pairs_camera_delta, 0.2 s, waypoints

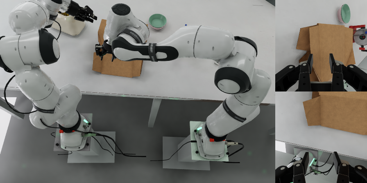R -157 -169 1072, -29 39 87, 96 10 28, 52. L -262 -428 1230, 71 21 68, 71 -14 -69, 38. Camera 1129, 1 -41 -91

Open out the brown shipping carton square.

R: position x=-18 y=+30 z=+51 rotation rx=-2.6 ry=+1.2 rz=-0.3 grip=-1 | L: position x=+2 y=+19 z=+32 rotation rx=-2.1 ry=-0.4 rz=-0.9 grip=+1
